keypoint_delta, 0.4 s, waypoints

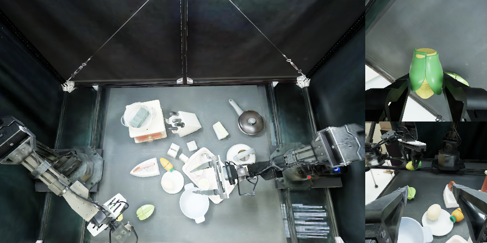R 30 864 82, -98 1 -18, -18 -1 98, 62. L -267 961 -30, 10 99 -9, 66 1 75, 39. Camera 1062, -1 94 34, 100 1 0

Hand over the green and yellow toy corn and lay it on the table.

R501502500501502495499502504 L497550475463502511480503541
